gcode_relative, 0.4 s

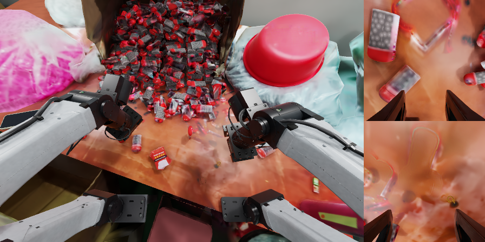R 197 -168 88, 11 3 -99, -98 -17 -12, 69. L 265 190 86, 24 3 -97, 78 -60 18, 45. Camera 54 1 555, 45 1 -89, 0 -100 0

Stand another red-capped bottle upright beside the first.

T1 G91 G1 X-16.5 Y-63.2 Z-7.7 A-28.5 B-1.8 C7.9 S68.5
T2 G91 G1 X-60.6 Y-5.0 Z0.9 A15.7 B-8.3 C-26.9 S68.0
